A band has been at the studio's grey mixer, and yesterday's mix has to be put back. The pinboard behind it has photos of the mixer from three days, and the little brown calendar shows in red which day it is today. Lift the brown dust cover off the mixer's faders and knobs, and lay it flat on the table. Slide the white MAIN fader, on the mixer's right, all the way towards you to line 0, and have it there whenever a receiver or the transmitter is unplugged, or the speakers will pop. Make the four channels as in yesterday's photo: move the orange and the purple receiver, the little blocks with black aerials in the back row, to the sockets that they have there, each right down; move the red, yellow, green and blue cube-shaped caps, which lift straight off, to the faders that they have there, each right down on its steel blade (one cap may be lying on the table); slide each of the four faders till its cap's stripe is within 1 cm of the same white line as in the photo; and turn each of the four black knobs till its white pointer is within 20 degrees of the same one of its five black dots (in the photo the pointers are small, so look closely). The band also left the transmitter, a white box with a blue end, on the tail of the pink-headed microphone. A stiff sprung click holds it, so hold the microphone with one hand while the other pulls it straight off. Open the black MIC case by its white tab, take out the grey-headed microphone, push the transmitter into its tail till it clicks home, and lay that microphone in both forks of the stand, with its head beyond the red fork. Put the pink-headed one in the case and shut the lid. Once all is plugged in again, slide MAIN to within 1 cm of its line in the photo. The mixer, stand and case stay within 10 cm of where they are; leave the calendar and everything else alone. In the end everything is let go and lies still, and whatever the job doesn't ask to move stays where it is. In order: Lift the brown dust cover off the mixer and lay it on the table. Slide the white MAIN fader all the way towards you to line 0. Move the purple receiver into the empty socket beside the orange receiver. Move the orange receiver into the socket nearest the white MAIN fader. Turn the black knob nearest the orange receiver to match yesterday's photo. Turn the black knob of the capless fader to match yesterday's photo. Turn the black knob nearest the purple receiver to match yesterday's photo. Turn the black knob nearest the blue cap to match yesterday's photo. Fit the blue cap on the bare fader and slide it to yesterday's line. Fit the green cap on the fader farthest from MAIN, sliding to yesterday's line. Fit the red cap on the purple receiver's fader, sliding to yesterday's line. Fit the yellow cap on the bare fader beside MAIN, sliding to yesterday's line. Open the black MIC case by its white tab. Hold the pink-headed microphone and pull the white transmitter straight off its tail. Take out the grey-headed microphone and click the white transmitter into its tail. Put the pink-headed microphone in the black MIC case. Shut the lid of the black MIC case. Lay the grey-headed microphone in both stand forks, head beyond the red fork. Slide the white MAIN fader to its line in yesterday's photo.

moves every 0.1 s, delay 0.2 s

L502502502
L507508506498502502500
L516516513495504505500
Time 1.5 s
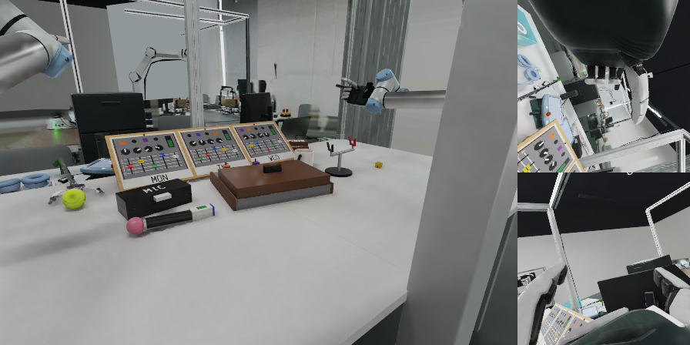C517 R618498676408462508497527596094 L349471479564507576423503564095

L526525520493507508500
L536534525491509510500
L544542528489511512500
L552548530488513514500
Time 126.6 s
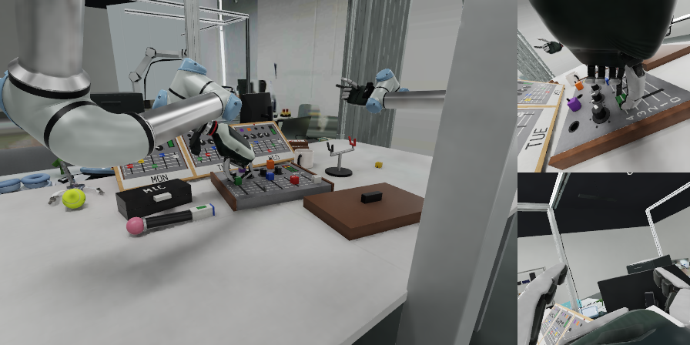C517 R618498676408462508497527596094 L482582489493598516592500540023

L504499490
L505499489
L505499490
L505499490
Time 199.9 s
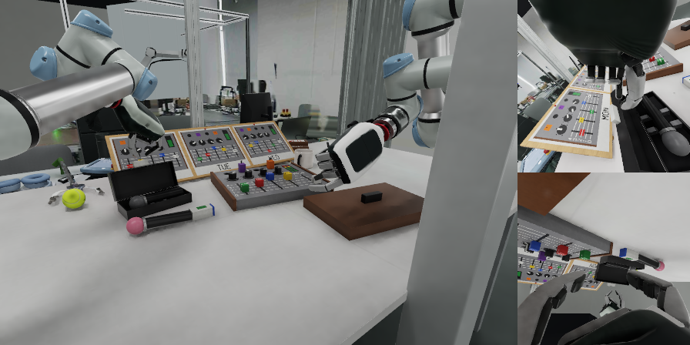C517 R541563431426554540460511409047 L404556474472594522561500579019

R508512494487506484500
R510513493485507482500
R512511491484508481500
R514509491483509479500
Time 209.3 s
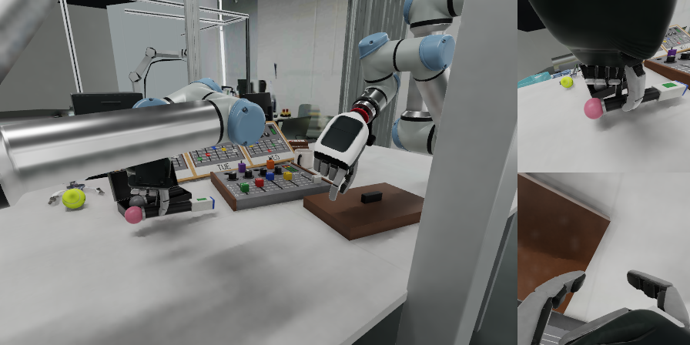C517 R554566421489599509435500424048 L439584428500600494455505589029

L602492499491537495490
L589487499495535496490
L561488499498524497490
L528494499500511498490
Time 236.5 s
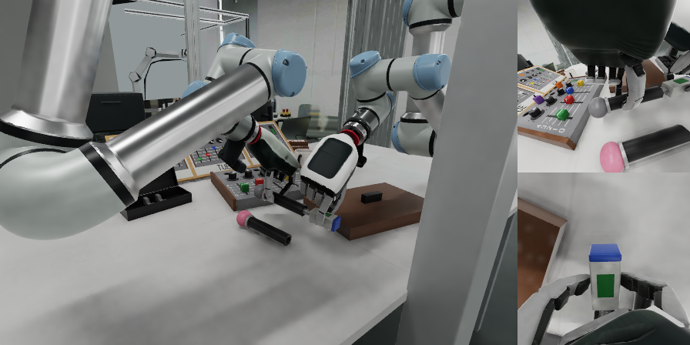C517 R543578410487598512435500424031 L514576434495600504566500575030

R498500501
hold
hold
hold
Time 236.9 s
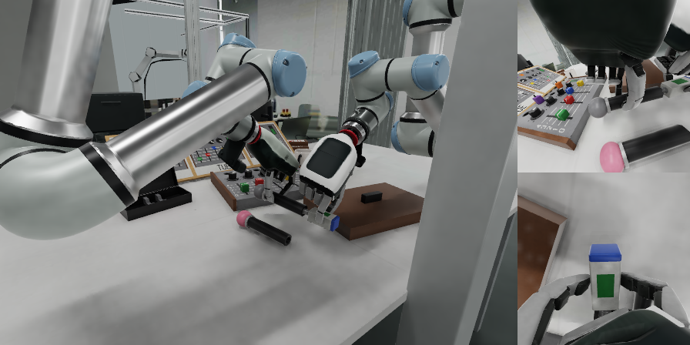C517 R543579410487598511435500424031 L514576434495600504566500575030

R498499502
R496499504
R496499503
R496500503
R496499502
R496499503
R496499503
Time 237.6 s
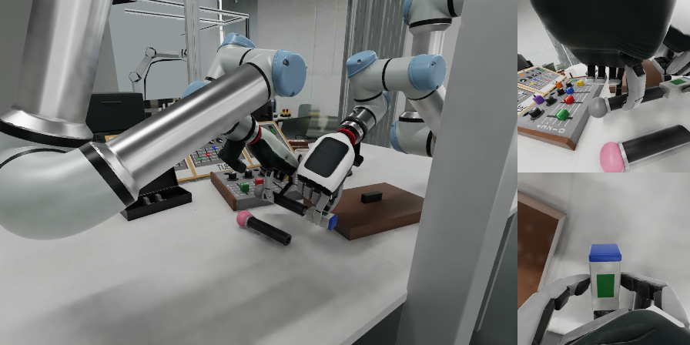C517 R541578412487598512435500424031 L514576434495600504566500575030

R497500503
R497500503
R497500502
R497499502
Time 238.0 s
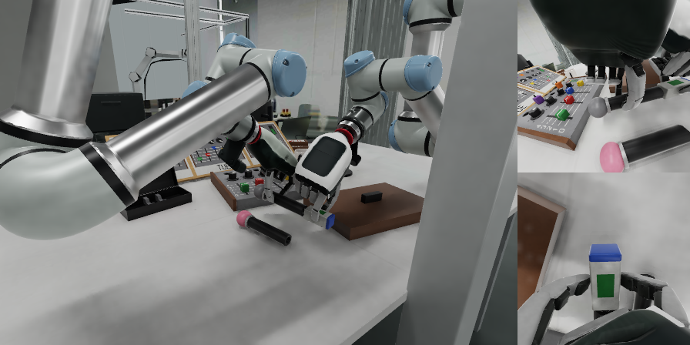C517 R540578413487598512435500424031 L514576434495600504566500575030

R497499502
R497499502
R498500502
R498500502
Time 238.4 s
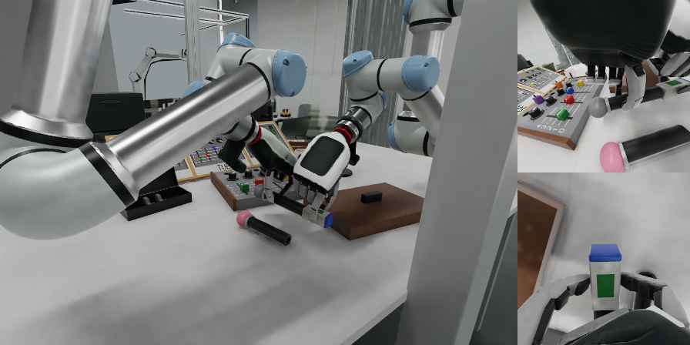C517 R539578413487598512435500424031 L514576434495600504566500575030

R498500501
R497500502
R497499502
R496499503
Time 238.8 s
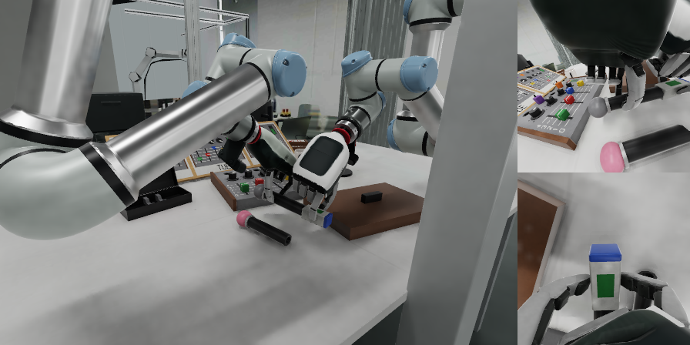C517 R539578414487599511435500424031 L514576434495600504566500576030

R496499503
R495499504
R495499503
R496498503
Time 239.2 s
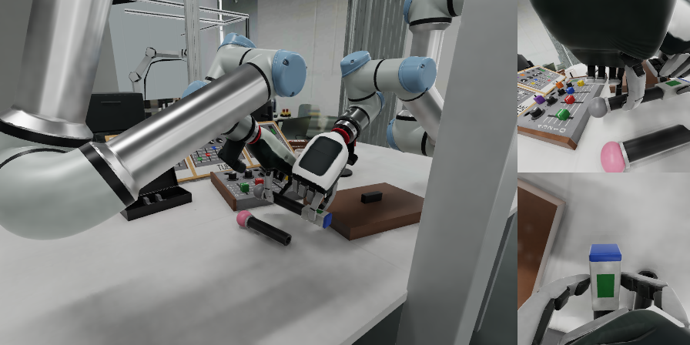C517 R539578414487599511435500424031 L514576434495600505565500576030

R496498503 L502500499
R496498503 L502500499
R496499503 L502500499
R496499502 L502500499
R496499502 L502500499
R497498502 L502500499
R497498503 L502500499
R497498503 L502500499
R497499503 L502500499
R497499502 L502501499
R497499502 L502501499
R497499503 L502500499
R497499503500501501524 L502500499
R497499502500501501524 L502500499
R497499502500501501515 L502500499
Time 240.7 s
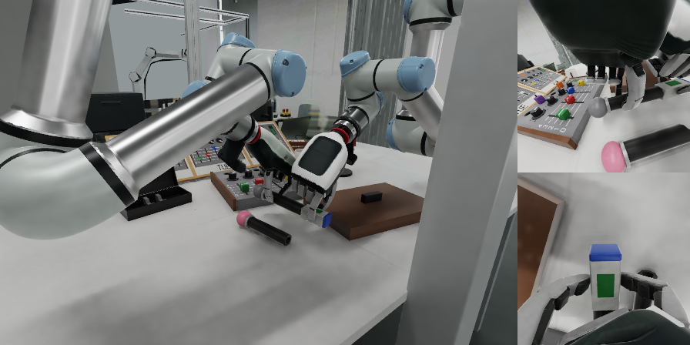C517 R539578414487599511435500424032 L513576434495600505565500576030

R500500501500500500506
R500500500500500500505
R500500500500500500505
hold
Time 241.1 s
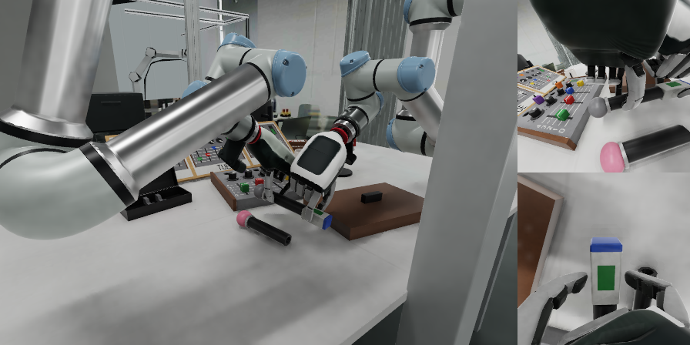C517 R538578415487598511435500424044 L514576434495600504566500575030

R500494500500500500505
R500488500500500500505
R500488499
R500488500500500500505
R500487500500500500505
R500488500500500500505
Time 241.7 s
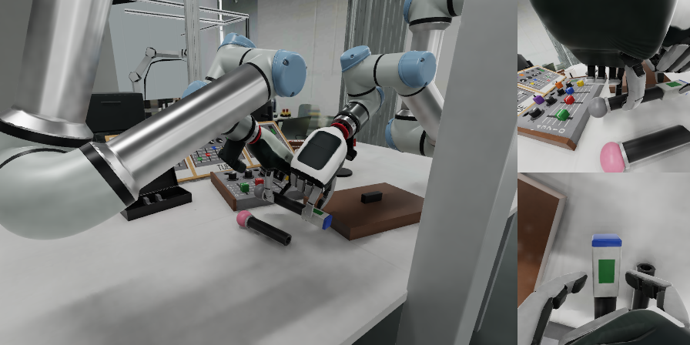C517 R538574415487598511435500424045 L514576434495600504566500575030

R501489502500500500505
R503488504
R502490503
R503490504
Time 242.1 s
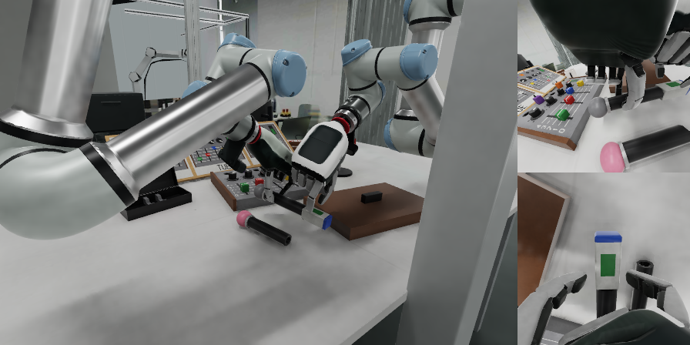C517 R539570416487598512435500424046 L514576434495600504566500575030

R504490506
R504491505
R504491505
R505490506
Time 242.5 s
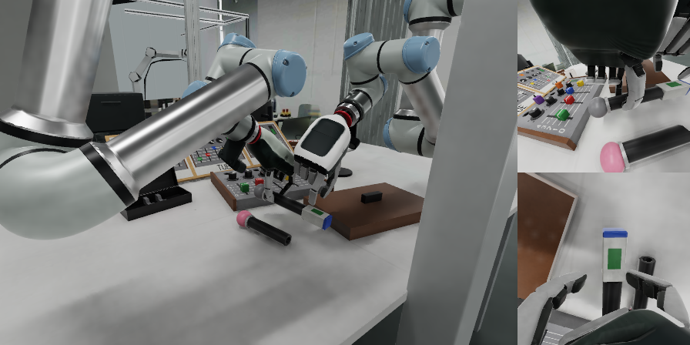C517 R540566417487598511435500424046 L514576434495600504566500575030

R504491506
R504491506
R505490507
R504491506
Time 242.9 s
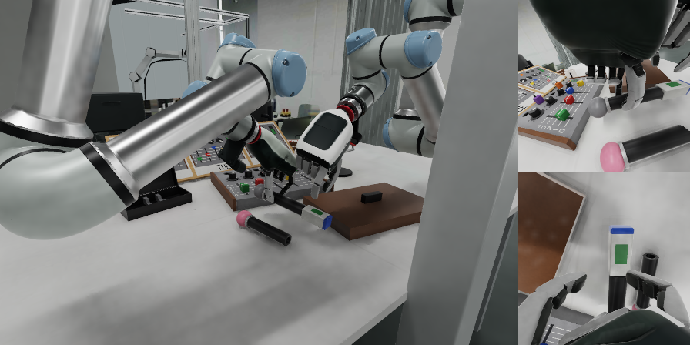C517 R542564419487598512435500424046 L514576434495600504566500575030

R504492506
R505490506
R505491506
R502496503
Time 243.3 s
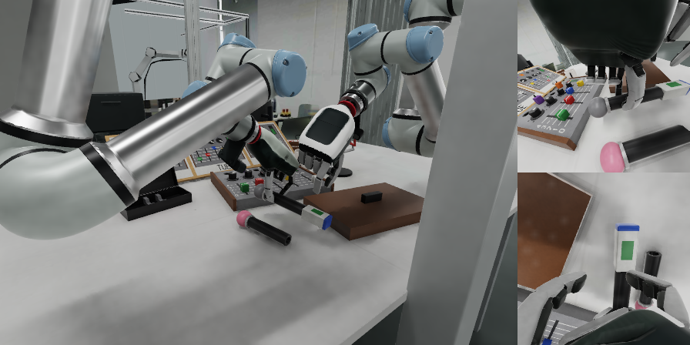C517 R544560421487598511435500424046 L514576434495600504566500575030

hold
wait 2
L501506501500499499490
L502512502
L501512501
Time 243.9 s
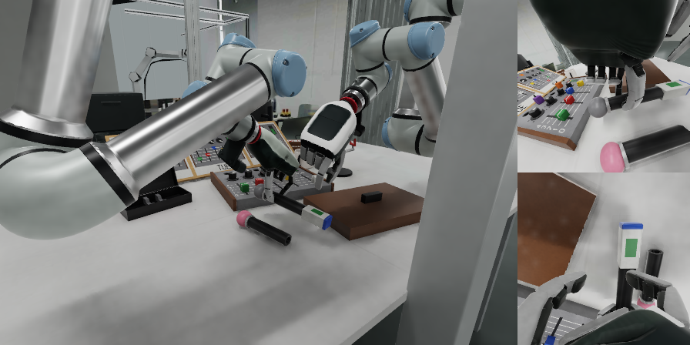C517 R544559422487598511435500424046 L514577434495600504565500576030

L500512501499499499490
L500513501
L500512501
L500512502499500499490
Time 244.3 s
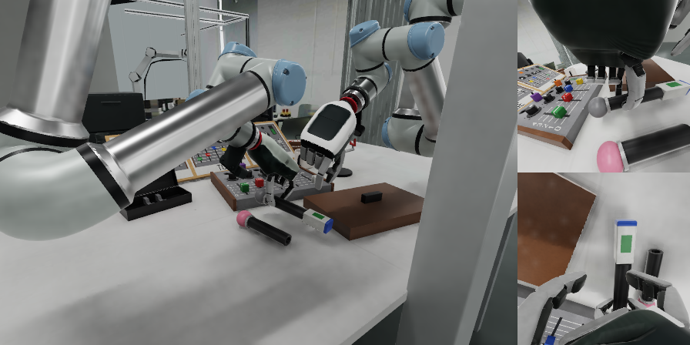C517 R544559422487598511435500424046 L515582435497600503564499577030

L501514502
L500512502
L499511502499499500490
L500512502
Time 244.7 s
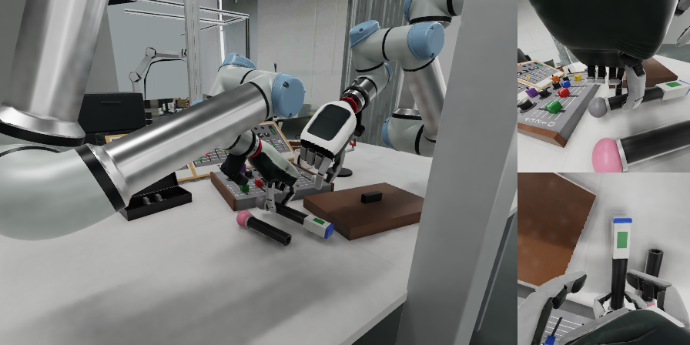C517 R544559422487598511435500424046 L516586436498600502564499577030

L500511502
L500508502500500499490
L500509500
L499507499
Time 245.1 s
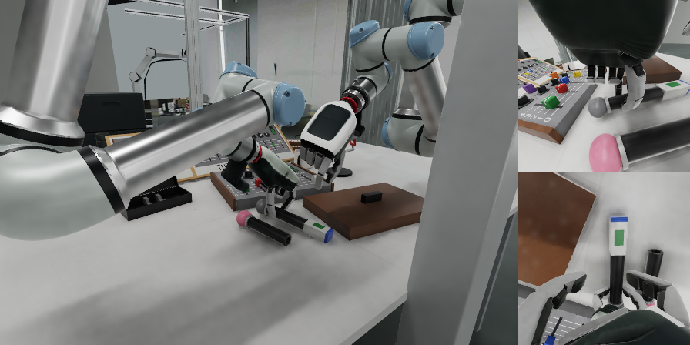C517 R544559422487598511435500424046 L516589436498600502564500577030

L498503500
L498501499500500500522
L498501499500500500522
L499500499500500500514
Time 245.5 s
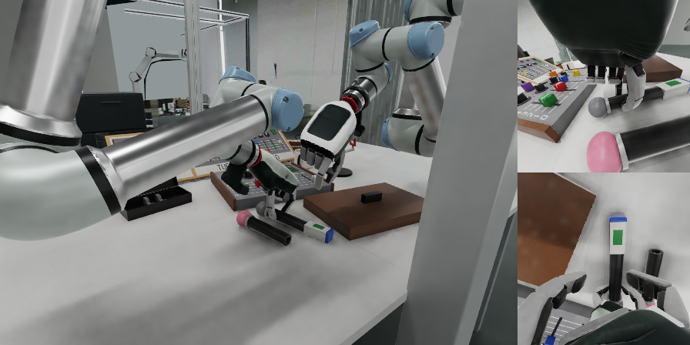C517 R544559422487598511435500424046 L516591436499600502564499577030

L499500500500500500505
hold
hold
hold
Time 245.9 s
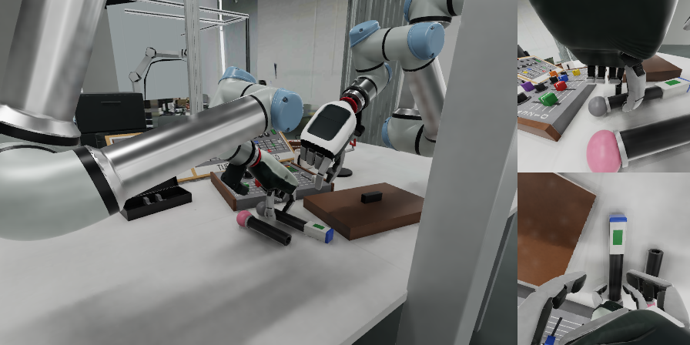C517 R544559422487598511435500424046 L516591436499600502564499577039

L499494500500500500506
L500488500500500500506
L500483500500500500507
L501483501500500500507
L500483501500500500507
L501483501500500500506
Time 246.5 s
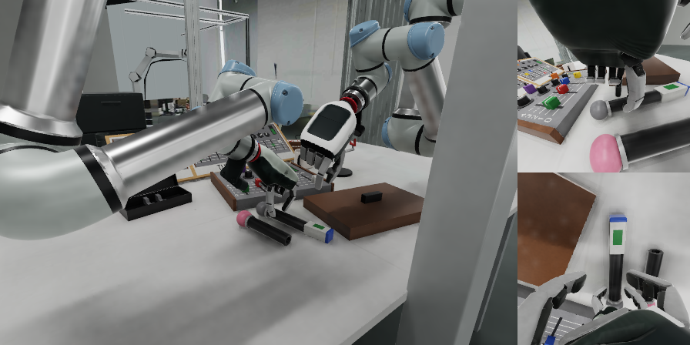C517 R544559422487598511435500424046 L515586436499600501564499577044

L501489500500500500505
L501495500
hold
hold
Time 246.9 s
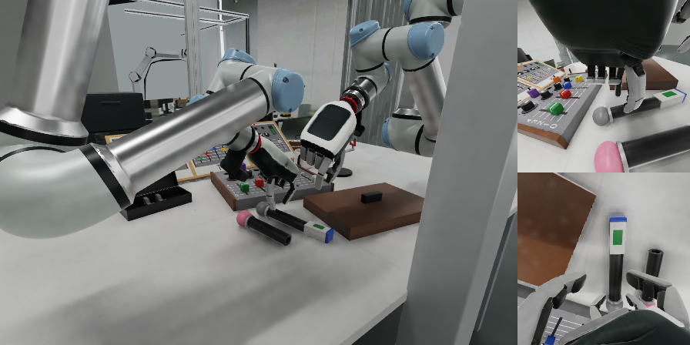C517 R544559422487598511435500424046 L516582436499600501564500577046

L491496490
L472488467501500502500
L456478447502501503500
L460478451502501503500
L479488475
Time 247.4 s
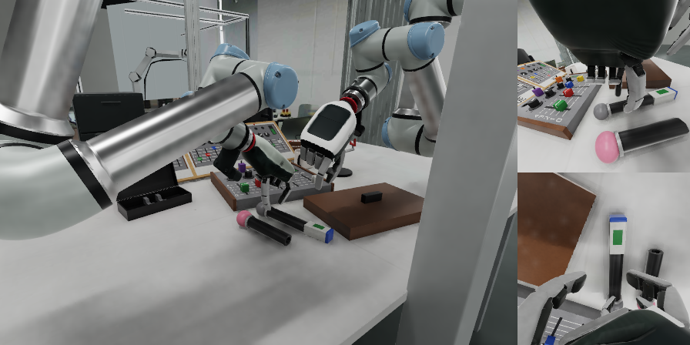C517 R544559422487598511435500424046 L507578426497600503564500577046

L495497494
hold
hold
hold
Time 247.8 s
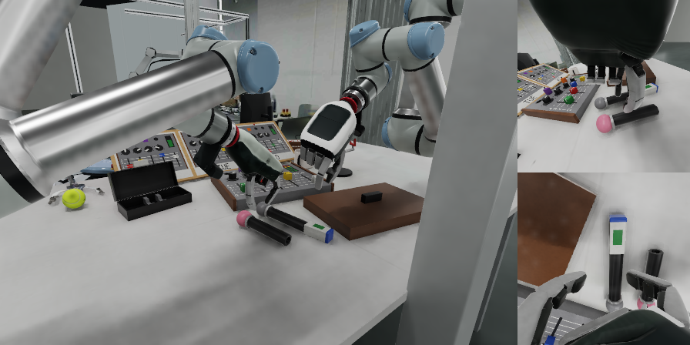C517 R544559422487598511435500424046 L502575420496600504564500577046

L500507500
L501512500
L500511500
L500511500
L500513500
L500512500
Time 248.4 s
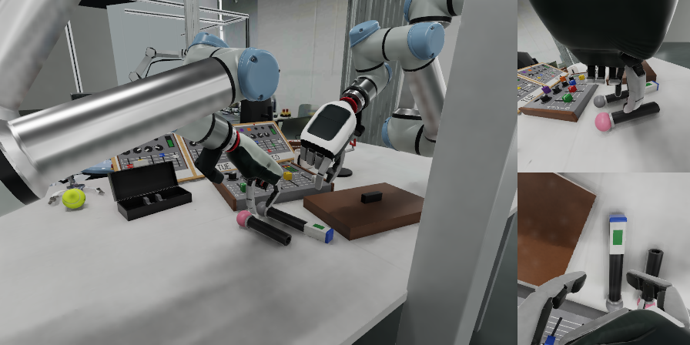C517 R544559422487598511435500424046 L502579420496600504564500576046

L500511499
L500513499
L500511499
L500512500
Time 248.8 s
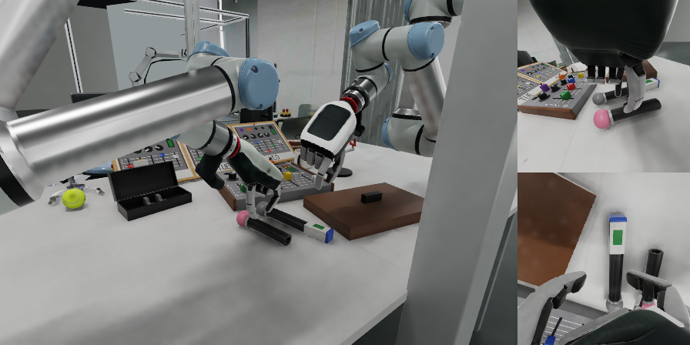C517 R544559422487598511435500424046 L502583420496600504564500576046

L500513500
L500511500
L500510499
L500511500
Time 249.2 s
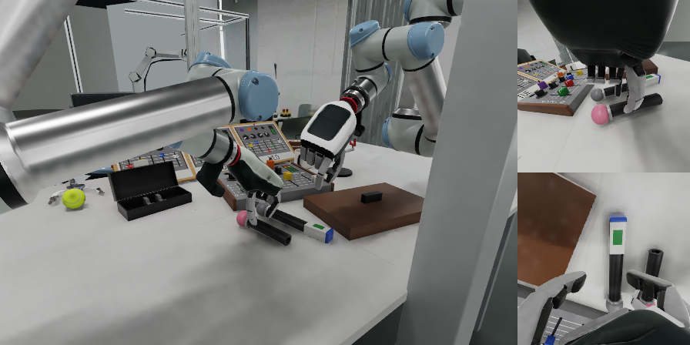C517 R544559422487598511435500424046 L503587420496600504564500576046

L500511500
L500509500
L499508499
L499507499
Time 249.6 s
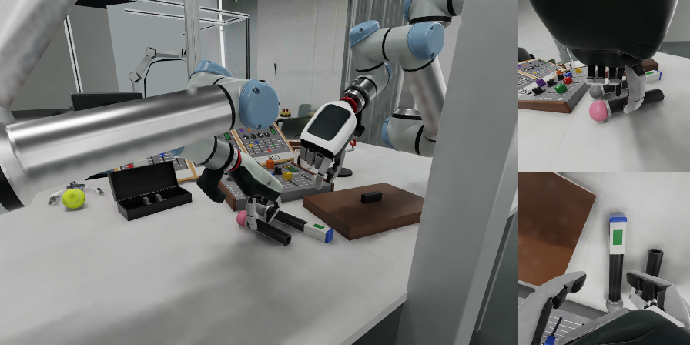C517 R544559422487598511435500424046 L503590421496600504564500576046

L499503499
L500501499499500500460
L500501499499500500460
L500501499499500500476
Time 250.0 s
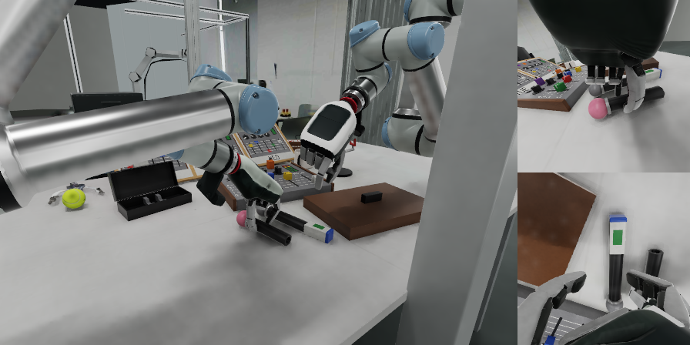C517 R544559422487598511435500424046 L503591420496600503564500576029

L499501500500500500476
L499500500500500500476
L500495500
L499489500
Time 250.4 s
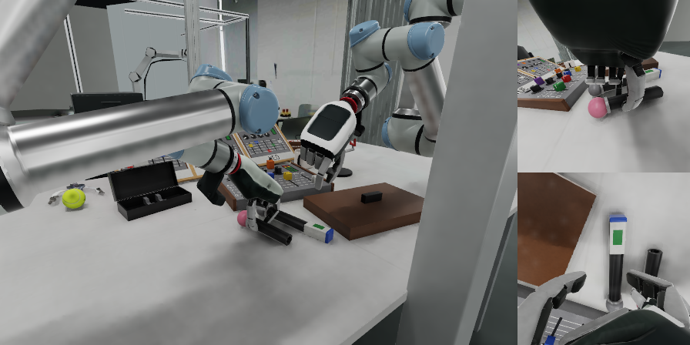C517 R544559422487598511435500424046 L503591420496600503565500576029

L500484500
L501483501
L502484501
L502483501
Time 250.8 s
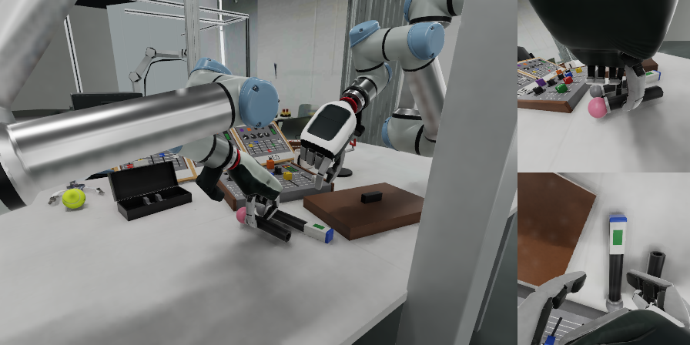C517 R544559422487598511435500424046 L502587420496600503564501576029

L501489501
L501494501
hold
hold
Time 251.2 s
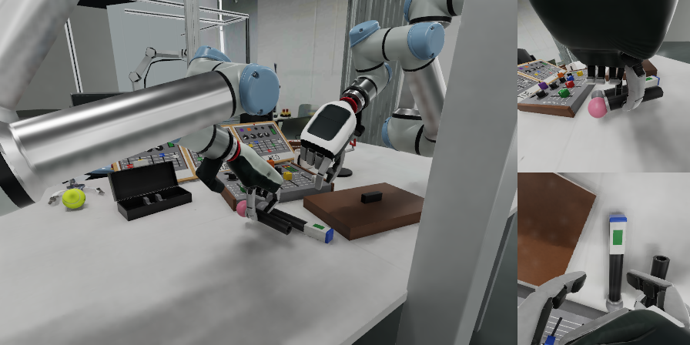C517 R544559422487598511435500424046 L502584420496600503565500576029

hold
L496500503499498500490
L483502510497492501490
L465505519494483502490
L447506529492474503490
L435502536491468503490
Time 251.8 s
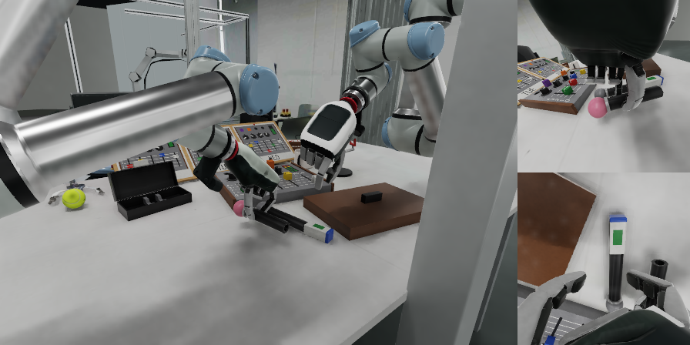C517 R544559422487598511435500424047 L494585424494600497553505584029

L426496540492463503490
L422488542494461502490
L422482541497461501490
L427476538500463501490
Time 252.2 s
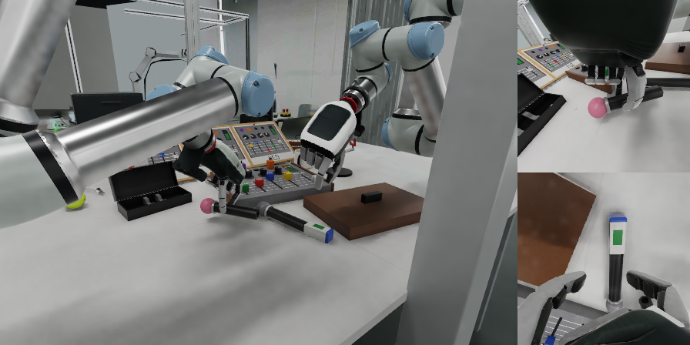C517 R544559422487598511435500424047 L467583439496599485509515598029

L436475532502468501490
L450477524503475501490
L468484515502485501490
L486492507501493500490
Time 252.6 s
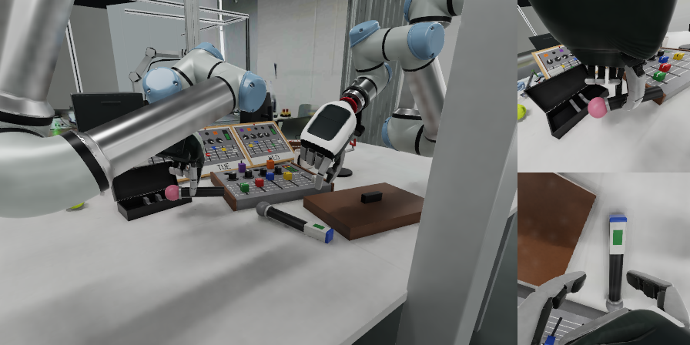C517 R544559422487598511435500424047 L445574449500599486471514595030

L497498502
hold
hold
hold
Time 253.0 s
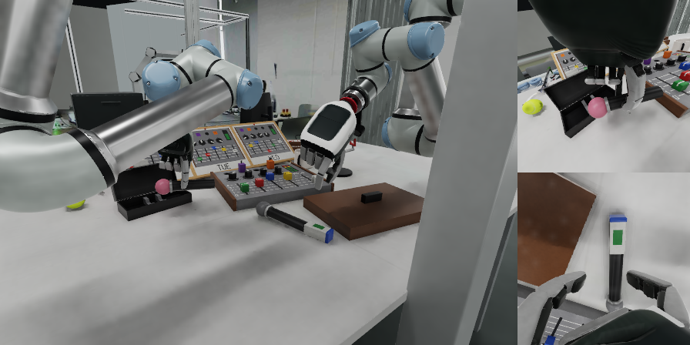C517 R544559422487598511435500424047 L443573450501599487468513594030

L492503504501496500490
L473509514503487501490
L448515525506476502490
L431516532509471503490
L431512529510472503490
